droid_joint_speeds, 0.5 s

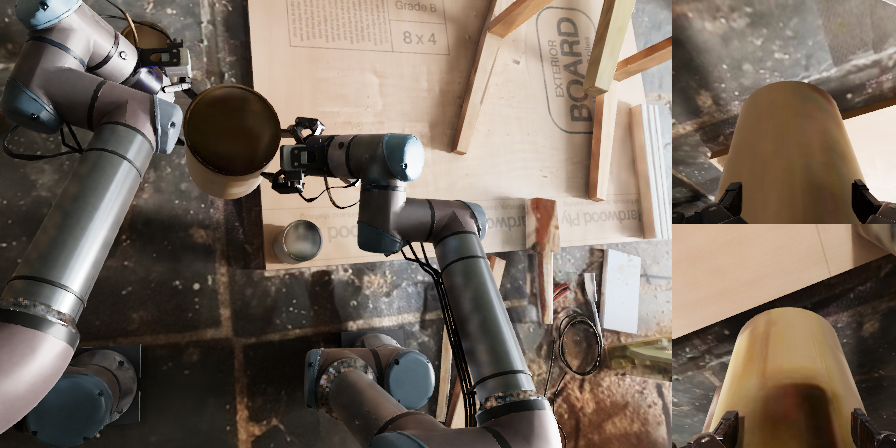R joints 87 -97 126 -132 -53 -67, 453 -32 215, 22 60 -77, -94 35 0, 88. L joints 74 -78 101 -111 -129 95, 509 121 218, -21 -60 -77, 94 -34 0, 88. Camera 185 97 1118, 14 -27 -95, -3 -96 27

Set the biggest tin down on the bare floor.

[0.11, 0.11, 0.03, -0.22, -0.03, 0.13, 0.00, 0.08, 0.03, 0.04, -0.01, 0.01, 0.10, 0.00]
